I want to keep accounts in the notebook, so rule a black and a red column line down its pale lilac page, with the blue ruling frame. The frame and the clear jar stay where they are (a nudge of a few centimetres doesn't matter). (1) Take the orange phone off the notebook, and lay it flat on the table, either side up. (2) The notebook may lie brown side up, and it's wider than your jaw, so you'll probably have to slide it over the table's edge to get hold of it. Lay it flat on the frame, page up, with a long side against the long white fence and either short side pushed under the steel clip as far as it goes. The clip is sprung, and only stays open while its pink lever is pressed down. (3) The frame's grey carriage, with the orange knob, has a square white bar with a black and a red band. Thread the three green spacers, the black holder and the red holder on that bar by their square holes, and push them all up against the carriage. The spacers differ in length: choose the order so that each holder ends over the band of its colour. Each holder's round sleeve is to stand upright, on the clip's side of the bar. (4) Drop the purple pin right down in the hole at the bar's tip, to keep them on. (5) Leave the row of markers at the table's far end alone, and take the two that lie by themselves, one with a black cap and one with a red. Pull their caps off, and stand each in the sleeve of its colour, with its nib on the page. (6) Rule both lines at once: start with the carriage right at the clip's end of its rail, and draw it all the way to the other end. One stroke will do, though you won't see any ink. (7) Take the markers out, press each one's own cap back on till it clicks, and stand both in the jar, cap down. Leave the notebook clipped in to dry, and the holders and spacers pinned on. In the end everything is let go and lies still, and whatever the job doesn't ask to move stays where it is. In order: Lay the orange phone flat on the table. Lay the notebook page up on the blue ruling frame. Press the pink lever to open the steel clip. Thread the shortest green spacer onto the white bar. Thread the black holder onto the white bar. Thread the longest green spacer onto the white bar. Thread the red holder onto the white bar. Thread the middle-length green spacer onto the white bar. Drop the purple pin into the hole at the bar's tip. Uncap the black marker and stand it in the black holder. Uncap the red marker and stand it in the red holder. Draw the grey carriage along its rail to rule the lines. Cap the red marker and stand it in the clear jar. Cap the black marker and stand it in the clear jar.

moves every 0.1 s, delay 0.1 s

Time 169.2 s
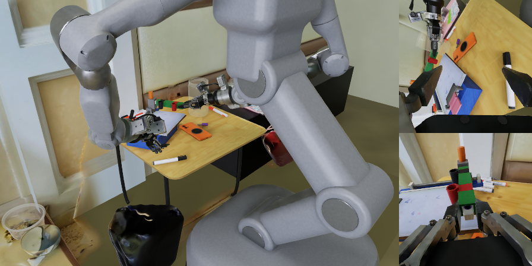C528 R472645583411534532533498594024e617580537 L466643513546546576519578441088e442533407

R494500502e497501509
R494500502e496501510
R495500501
R497500501
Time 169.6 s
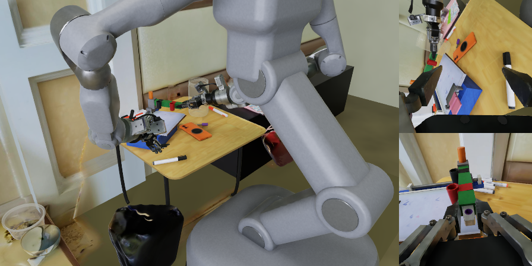C528 R471645584411534532533498594024e616580539 L466643513546546576519578441088e442533407

R498499501
R498499501
R498499500
R498499500
R498499501
R498499501
R498499500
R498499500
R498499501
R498499501
R498499500
R498499500
R498499501500500500515
R498499501500500500515
R498499500500500501513
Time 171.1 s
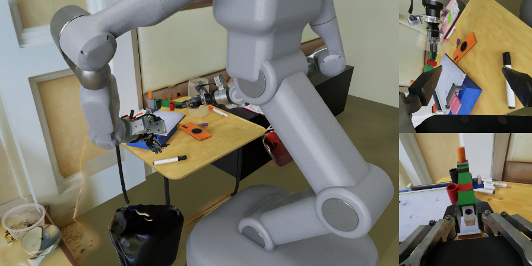C528 R470644584411534532533498594029e616580539 L466643513546546576519578441088e442533407

R501502499500500500505
R502503499
R502503499
R502502499
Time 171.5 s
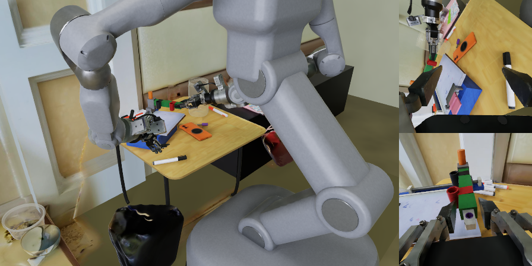C528 R470644584411533532533498594037e616580539 L466643513546546576519578441088e442533407

R509497497
R517492494
R522490493
R523490493
R527493498499496495500
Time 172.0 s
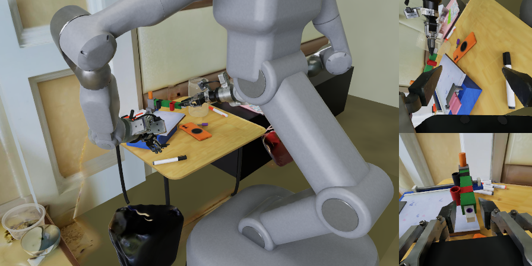C528 R476640582411533532533498594037e623577540 L466643513546546576519578441088e442533407

R531497502499492490500
R533503511500491488500
R532510512500491489500
R526511511500493491500
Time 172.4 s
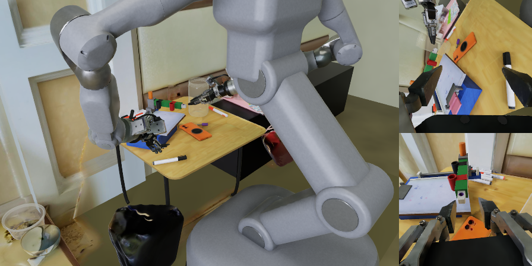C528 R486641583413545521522497597037e631571545 L466643513546546576519578441088e442533407

R525515512500494492500
R526519512499493492500
R528521515500494491500
R525521515500494491496
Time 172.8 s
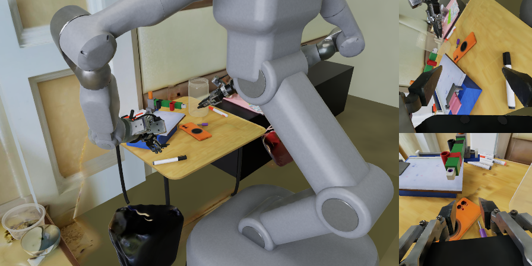C528 R496647587417555512512496599037e635566554 L466643513546546576519578441088e442533407

R521520511499493492500
R519519512500494493500
R516516510500495494500
R510511505500497496500
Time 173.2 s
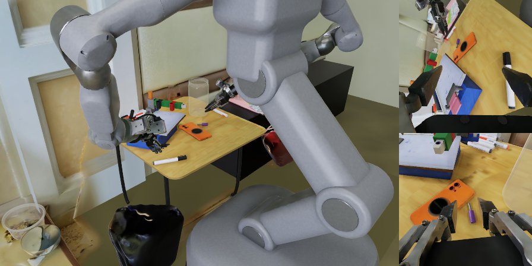C528 R503654591422563504503496600034e636563560 L466643513546546576519578441088e442533407

R507510505500497497500
R507511502499496496500
R507511505500497496500
R506509504500497496500
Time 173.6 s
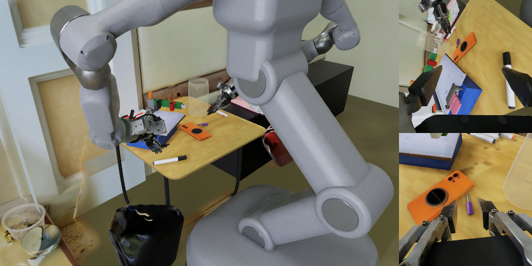C528 R506657592425566500497497600034e634562564 L466643513546546576519578441088e442533407

R506509502499497496500
R506508503500497496500
R506508503500497496500
R505507502500498497500
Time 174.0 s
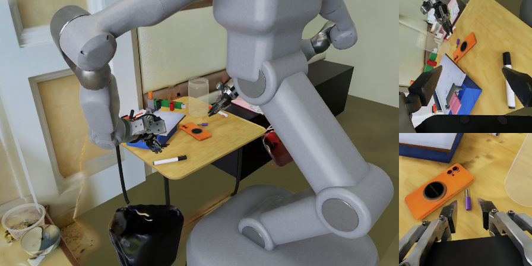C528 R507660592428570496493498600034e633562566 L466643513546546576519578441088e442533407

R503504503
R503503501
R503502501
R503502501
R503502501
R502502500
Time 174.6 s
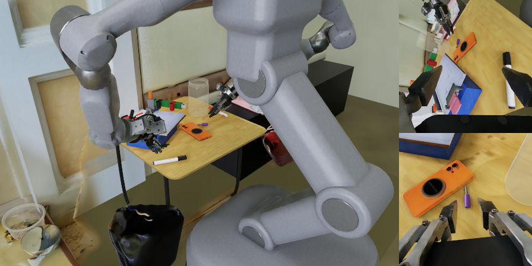C528 R508661593429571496492498600034e632562567 L466643513546546576519578441088e442533407

hold
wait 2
R497510499500501500500
R494517499500502500500
R492518497499503501500
